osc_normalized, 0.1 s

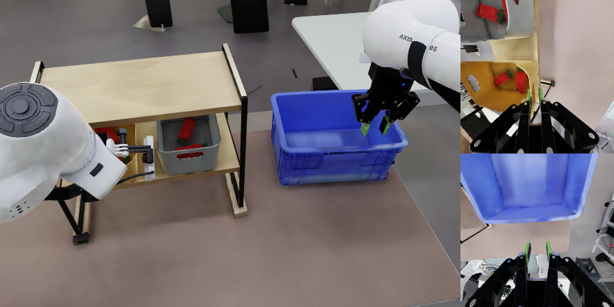R 474 -425 248, -1 0 -100, -10 -100 0, 39. L 436 171 247, 48 1 -88, -88 -1 -48, 19. Camera -69 -11 806, 68 -11 -73, -16 -99 0

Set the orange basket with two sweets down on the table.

[0.000, 0.000, 0.000, 0.000, 0.000, 0.000, 0.13, -0.042, 0.000, -0.007, 0.000, 0.111, 0.001, 0.54]
